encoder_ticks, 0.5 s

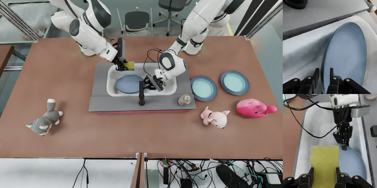R joints 16 -3 23 -123 35 131 -73, 401 -86 316, -6 48 -87, 100 5 -5, 44. L joints -26 27 -20 -117 -98 161 83, 467 27 120, 14 -74 -66, -56 -61 56, 26. Camera 826 24 937, -34 -2 -94, 0 100 -2
2232,2017,2315,649,2444,3539,1219,44,1753,2361,1822,714,931,3879,2995,26

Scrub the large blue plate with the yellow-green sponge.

2232,2017,2315,649,2444,3539,1219,5,1751,2359,1822,709,938,3884,2988,25
